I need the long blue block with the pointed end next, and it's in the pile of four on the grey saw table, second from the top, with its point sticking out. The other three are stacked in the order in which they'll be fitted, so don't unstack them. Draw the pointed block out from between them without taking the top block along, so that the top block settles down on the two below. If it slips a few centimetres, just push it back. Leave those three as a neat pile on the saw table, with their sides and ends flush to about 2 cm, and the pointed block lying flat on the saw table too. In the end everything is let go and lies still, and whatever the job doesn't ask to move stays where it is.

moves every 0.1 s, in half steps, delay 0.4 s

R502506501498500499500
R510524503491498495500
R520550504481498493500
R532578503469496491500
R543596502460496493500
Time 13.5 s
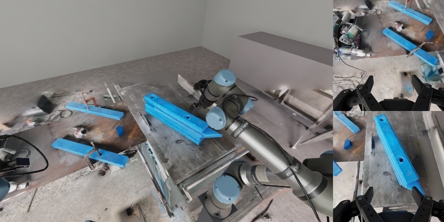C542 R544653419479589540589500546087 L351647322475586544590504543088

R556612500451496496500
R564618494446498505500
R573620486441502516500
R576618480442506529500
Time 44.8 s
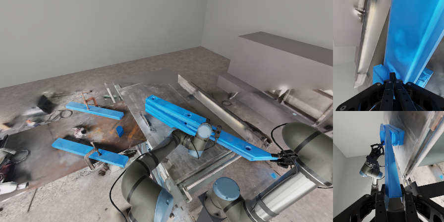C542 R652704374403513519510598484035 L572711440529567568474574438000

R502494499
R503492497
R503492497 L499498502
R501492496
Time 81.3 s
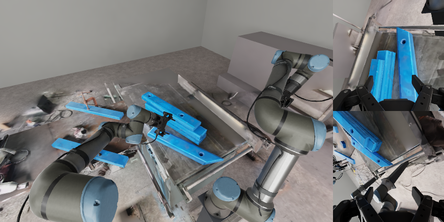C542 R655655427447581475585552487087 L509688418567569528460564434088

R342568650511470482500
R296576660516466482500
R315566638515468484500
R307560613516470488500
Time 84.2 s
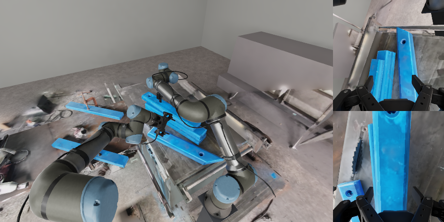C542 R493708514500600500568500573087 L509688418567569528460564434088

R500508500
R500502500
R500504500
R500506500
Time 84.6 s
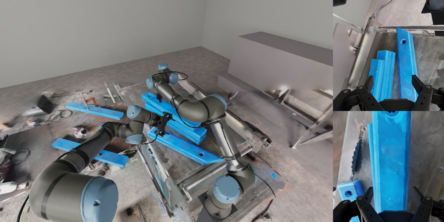C542 R493710514500600500568500573087 L509688418567569528460564434088

R500506500
R500508500
R502508499
R500506500
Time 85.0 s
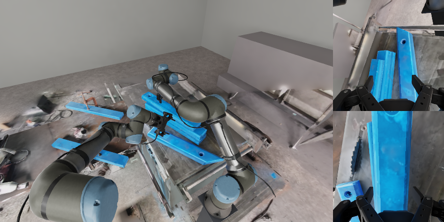C542 R493710514500600500568500573087 L509688418567569528460564434088

R501506498
R500504500
R500506500
R500504500
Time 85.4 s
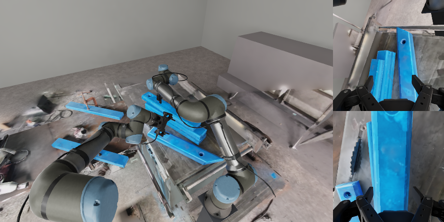C542 R493712514500600500568500573087 L509688418567569528460564434088

R502504501
R502506501
R500506500
R502508501
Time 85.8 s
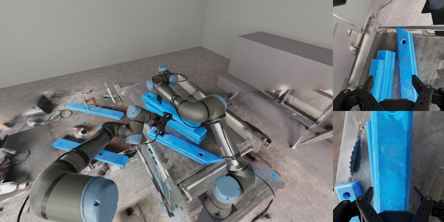C542 R493712514500600500568500573087 L509688418567569528460564434088

R502508501
R502508501
R502508499
R502508499
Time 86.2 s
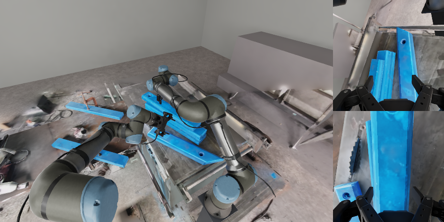C542 R493713514500600500568500573087 L509688418567569528460564434088

R502506501
R500504500
R502506501
R500506500
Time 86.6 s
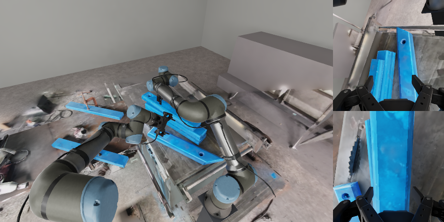C542 R493715514500600500568500573087 L509688418567569528460564434088

R500504500
R502506501
R502508501
R502508501
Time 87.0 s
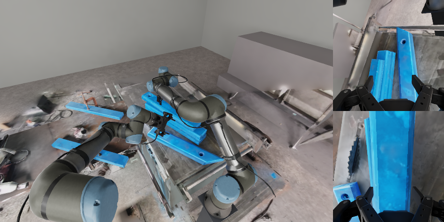C542 R493715514500600500568500573087 L509688418567569528460564434088

R502508499
R502508499
R502508501
R500504500
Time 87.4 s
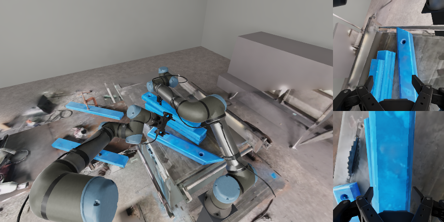C542 R493716514500600500568500573087 L509688418567569528460564434088

R502506501
R502506501
R500504500
R502506501
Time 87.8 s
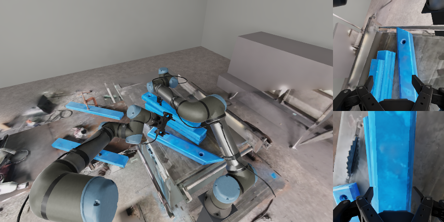C542 R493717514500600500568500573087 L509688418567569528460564434088

R502506501
R502508501
R502508499
R502508499
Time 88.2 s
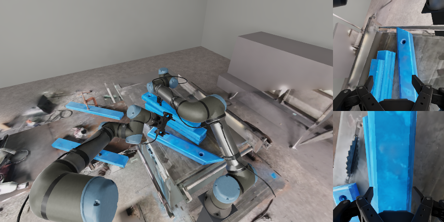C542 R493718514500600500568500573087 L509688418567569528460564434088

R502506501
hold
R500504500
R500504500
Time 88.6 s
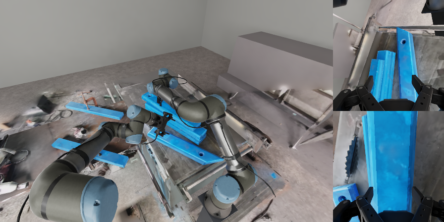C542 R494719514500600500568500573087 L509688418567569528460564434088

R500506500
R502506501
R502506501
R502506501
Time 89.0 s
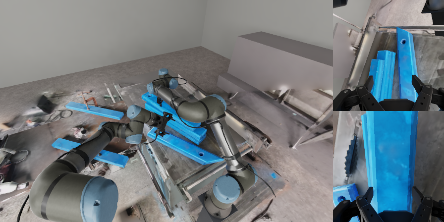C542 R494720514500600500568500573087 L509688418567569528460564434088

R502508501
R502508499
R502506499
R502504499
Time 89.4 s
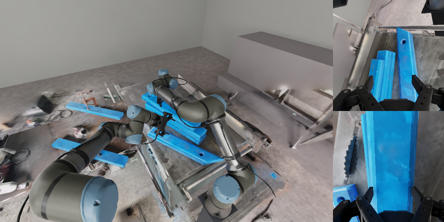C542 R494721514500600500568500573087 L509688418567569528460564434088

R500502500
R500504500
R500504500
R500506500
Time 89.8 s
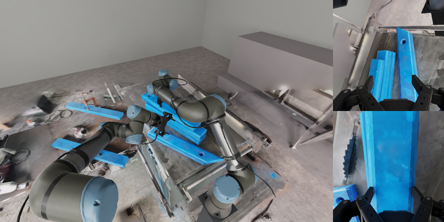C542 R494722514500600500568500573087 L509688418567569528460564434088

R500506500
R502508501
R502508499
R500500500
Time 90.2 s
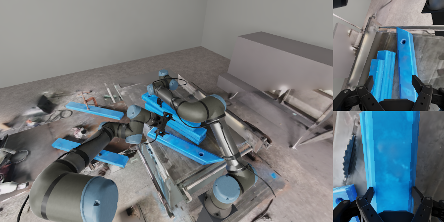C542 R494722514500600500568500573087 L509688418567569528460564434088

hold
R501498498
hold
hold
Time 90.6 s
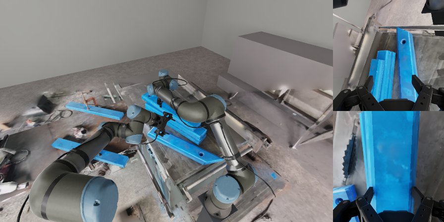C542 R494722515500600500568500573088 L509688418567569528460564434088

hold
R500500500
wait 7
R500508500
R500508500
R501508498
R501508496
R504508495
R505508489
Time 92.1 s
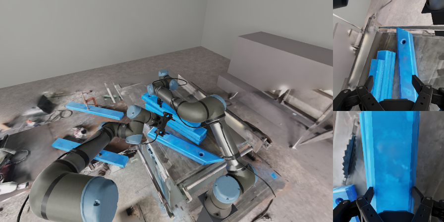C542 R494722515500600500568500573088 L509688418567569528460564434088

R508508488
R511508482
R515508477500498500500
R514508479
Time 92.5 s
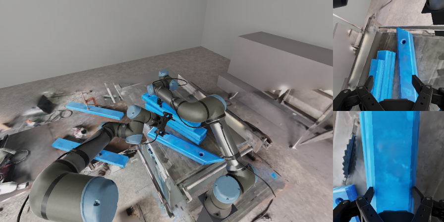C542 R494722514500600500568500573088 L509688418567569528460564434088

R519508470
R514508479
R515508477
R515508477498498499500
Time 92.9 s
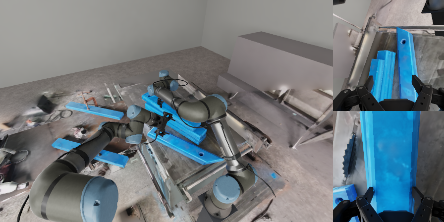C542 R495723513500600501568499573088 L509688418567569528460564434088

R516512473
R519508470
R514508479
R515508477496498499500
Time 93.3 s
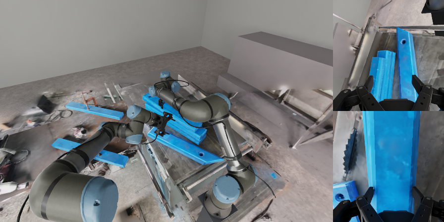C542 R497722510500600502568499574088 L509688418567569528460564434088

R516510473
R500500500500500500500
R500500500
R501512498
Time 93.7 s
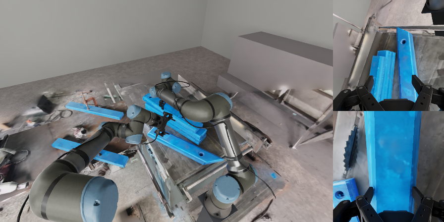C542 R498723508499600502567499574088 L509688418567569528460564434088

R496502505
R496502505
hold
hold
